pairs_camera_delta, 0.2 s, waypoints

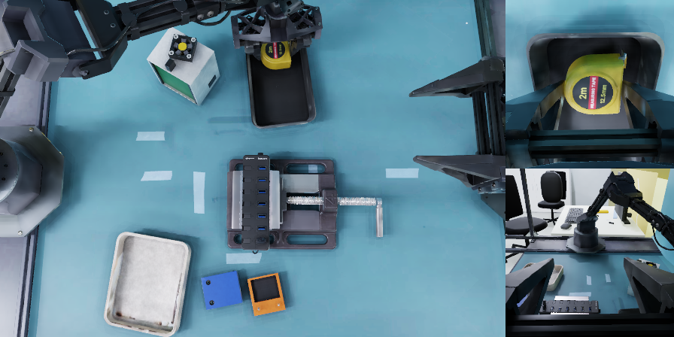R 199 -49 500, -100 0 0, 0 -98 19, 70. L 42 -221 832, 2 23 97, 99 -11 1, 54. Camera 806, -3 -22 -98

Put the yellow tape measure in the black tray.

R: position x=+0 y=+0 z=+0 rotation rx=-0.1 ry=+0.0 rz=+0.0 | L: position x=+2 y=-1 z=-2 rotation rx=+0.4 ry=+1.4 rz=+0.2 grip=-20
